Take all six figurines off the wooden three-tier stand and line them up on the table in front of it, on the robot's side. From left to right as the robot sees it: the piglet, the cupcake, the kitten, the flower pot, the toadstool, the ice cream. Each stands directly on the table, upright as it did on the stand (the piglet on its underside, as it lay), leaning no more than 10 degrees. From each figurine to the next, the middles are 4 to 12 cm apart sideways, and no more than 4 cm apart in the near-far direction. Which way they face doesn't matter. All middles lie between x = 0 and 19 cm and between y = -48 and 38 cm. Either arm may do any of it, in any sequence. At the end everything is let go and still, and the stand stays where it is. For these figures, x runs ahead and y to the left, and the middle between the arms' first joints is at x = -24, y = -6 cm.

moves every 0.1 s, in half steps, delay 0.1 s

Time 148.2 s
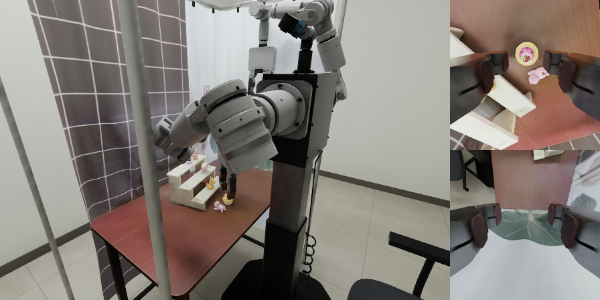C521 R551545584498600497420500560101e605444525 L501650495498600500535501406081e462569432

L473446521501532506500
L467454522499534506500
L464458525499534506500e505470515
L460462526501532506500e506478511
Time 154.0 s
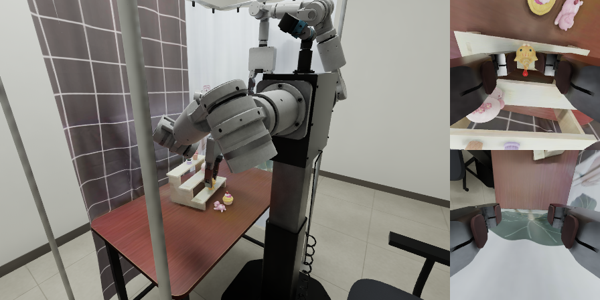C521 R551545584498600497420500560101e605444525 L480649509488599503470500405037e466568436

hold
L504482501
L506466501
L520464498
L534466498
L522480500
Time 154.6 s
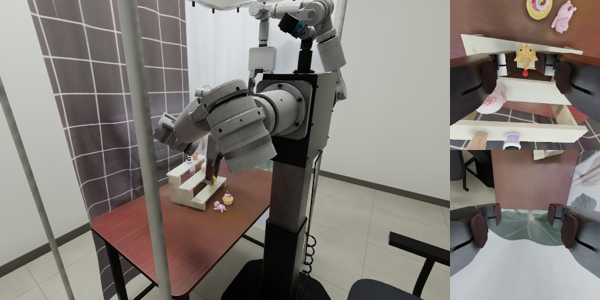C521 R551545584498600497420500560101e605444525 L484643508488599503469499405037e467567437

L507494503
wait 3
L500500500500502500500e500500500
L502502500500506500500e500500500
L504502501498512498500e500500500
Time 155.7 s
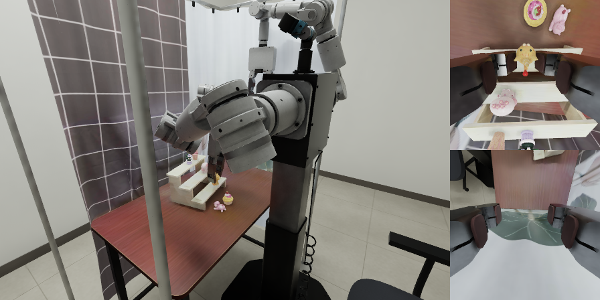C521 R551545584498600497420500560101e605444525 L487642509490599504451498413037e468566438

L514506499498538498500e499506496
L516508501498542498500e499506496
L516508501498544498500e499506496
L518508501498546498500e499508496
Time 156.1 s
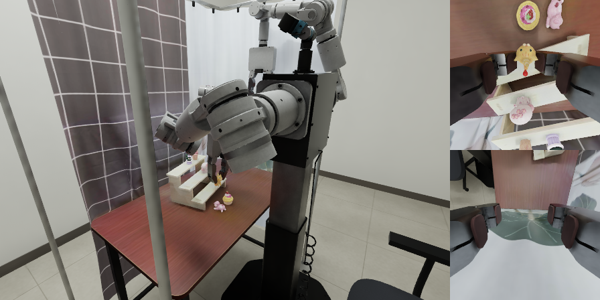C521 R551545584498600497420500560101e605444525 L491643509492600504426497433037e468567437

L520510498498550498500e497508494
L522510498499552496500e497508494
L522508500499552496500e497510494
L522508498500552498500e499508496
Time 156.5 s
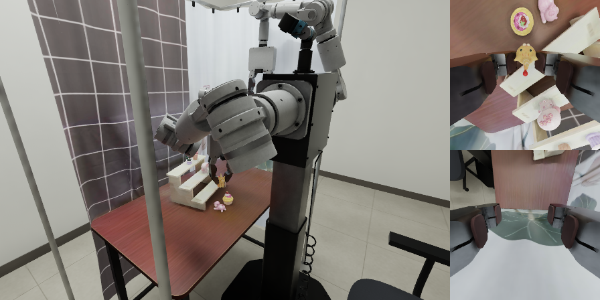C521 R551545584498600497420500560101e605444525 L495645509497600505405498468037e468569437

L524508498500554498500e499508496
L522510498500556498500e499508496
L524508498502554498500e499508496
L524508498502552498500e499508496
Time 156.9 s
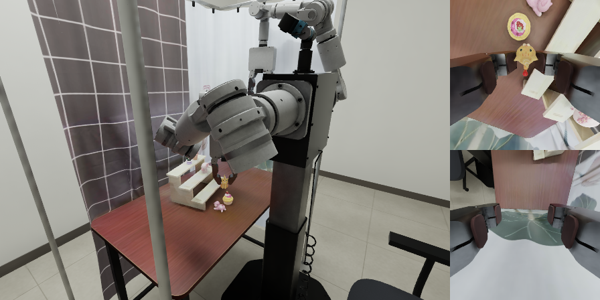C521 R551545584498600497420500560101e605444525 L501647509501600506401500510037e468570436

L522508498502552498500e499506496
L522508496502550500500e499506496
L520506496502548500500e501508496
L520506498502544498500e501508496
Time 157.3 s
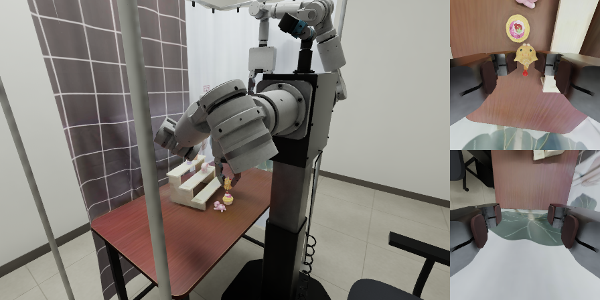C521 R551545584498600497420500560101e605444525 L505649508504600506412501548037e467572435

L520506496504540497500e499508494
L518504497504538499500e497506494
L516504497502534500500e500504498
L514504498502530500500e500504498
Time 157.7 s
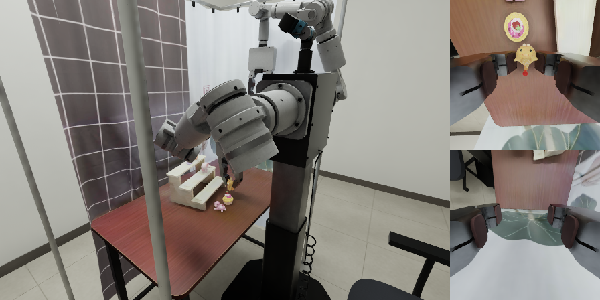C521 R551545584498600497420500560101e605444525 L509649508507600506430500572037e467573434

L512504498504526499500e499506496
L510502498502520500500e497504496
L506502499500514498500e500502500
L502502500500508498500e500502498
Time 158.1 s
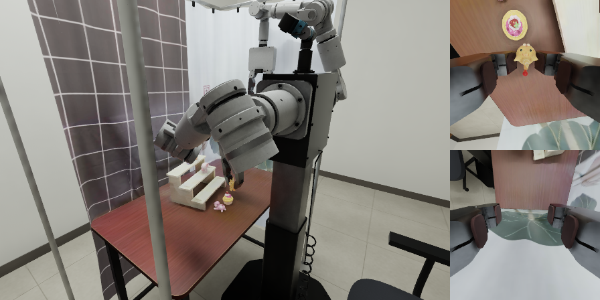C521 R551545584498600497420500560101e605444525 L511650507508599506443500582037e467574434

Le498502498
hold
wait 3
L500508500
L500518500
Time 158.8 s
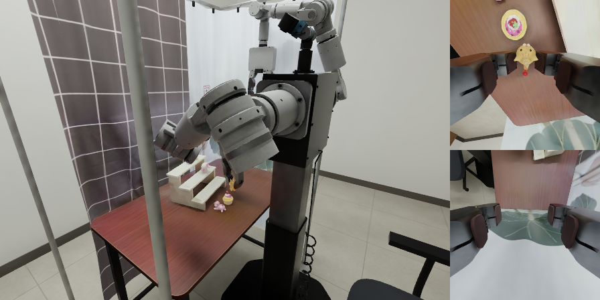C521 R551545584498600497420500560101e605444525 L512650508509599507444500583037e467574434

L502518500
L502516498
L500516498
L500514500
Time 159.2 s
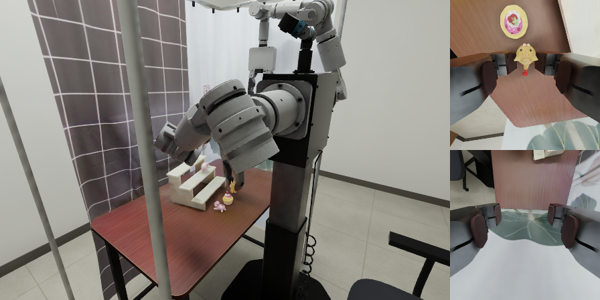C521 R551545584498600497420500560101e605444525 L512654507510599507444500583037e467575433

L500512500e489496496
L500512500e487494496
L496510499
L500508498
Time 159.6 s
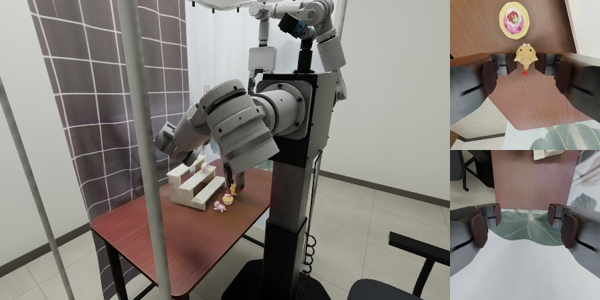C521 R551545584498600497420500560101e605444525 L513657507510599506445500583037e466576432

L500508500
L500508500
L500508500
L500506500
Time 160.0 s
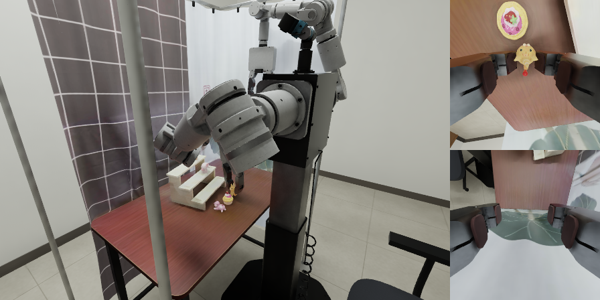C521 R551545584498600497420500560101e605444525 L512658508510599506444500583037e466576432

L500506500
L500506500
L500504500e489494498
L500504500e489492498
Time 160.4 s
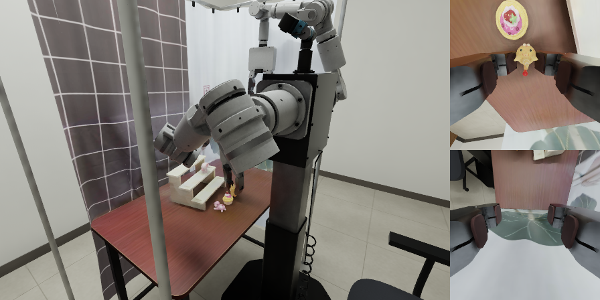C521 R551545584498600497420500560101e605444525 L513660507510599506445501583037e466576431

L498504498
L498504500
L500506500
L500506500
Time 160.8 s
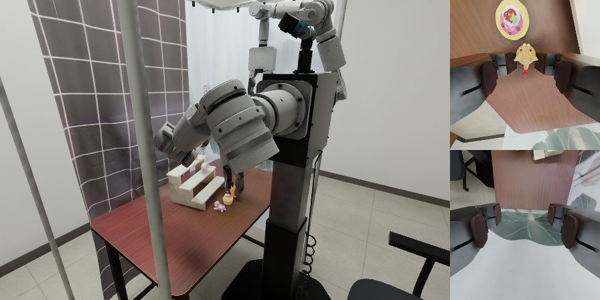C521 R551545584498600497420500560101e605444525 L513660507510599506445500583037e465576431

L500504500
L500504500
L500504500
hold
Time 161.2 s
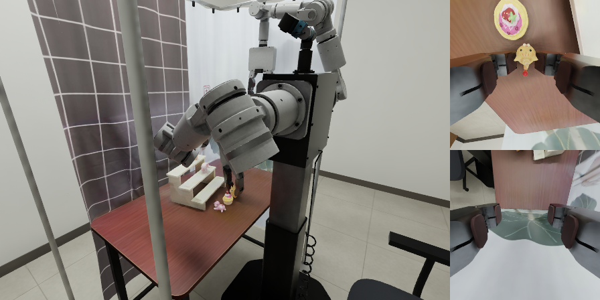C521 R551545584498600497420500560101e605444525 L512661508510599506444500583037e465576431

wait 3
L500502498
L498504498
L500506500
hold
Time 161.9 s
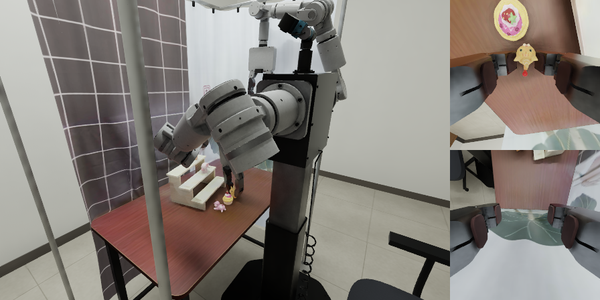C521 R551545584498600497420500560101e605444525 L512662507510599506444500583037e465576431

hold
hold
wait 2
L500500500502500502535
L500498500502500502535
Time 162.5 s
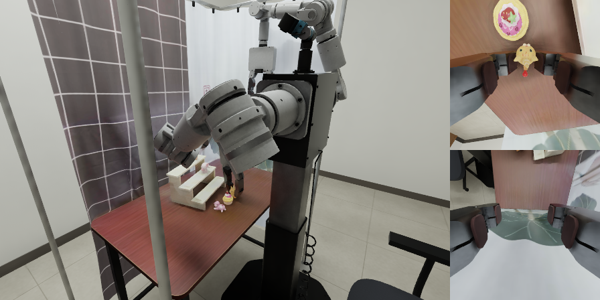C521 R551545584498600497420500560101e605444525 L512662507509599506444500583060e465576431

L500498500500500500509
hold
hold
hold
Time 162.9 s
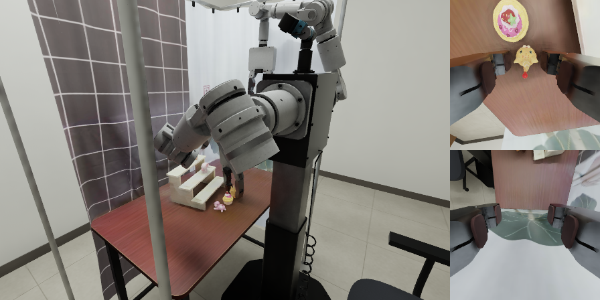C521 R551545584498600497420500560101e605444525 L512662507509599507444500583069e465576431

L500468500
L500434500
L489414504502494500500
L481404507502488500500
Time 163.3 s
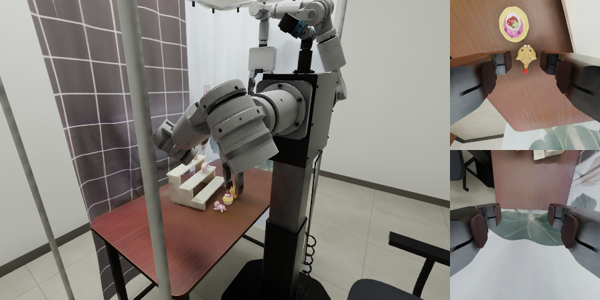C521 R551545584498600497420500560101e605444525 L511652507509599507442500582068e464572433

L464410513502478500500
L450420517504468499500
L438432519506466499500
L429442521506466497500
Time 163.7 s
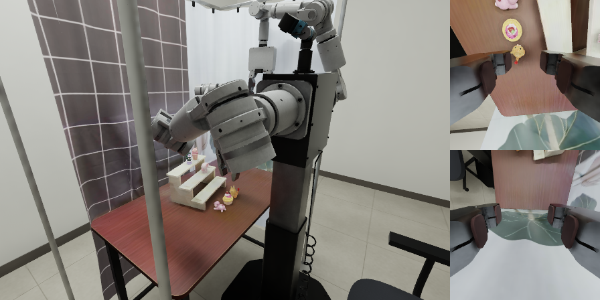C521 R551545584498600497420500560101e605444525 L502634510508599511426499568069e460564434

L422448520504466497500
L423448522504466499500
L423446522504466499500e492484501
L422448520504466499500e494486503
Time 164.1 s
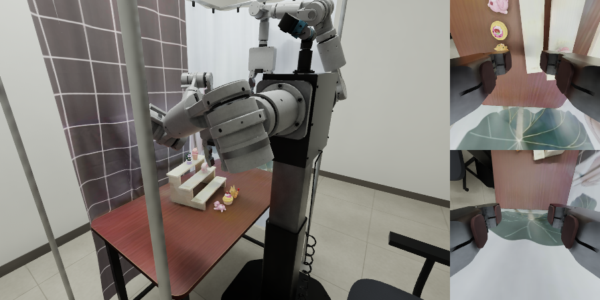C521 R551545584498600497420500560101e605444525 L485622515506598516412497547069e455559433

L427450521504464497500
L424448520504466497500
L424448520506466499500
L422448520504466499500e497474509
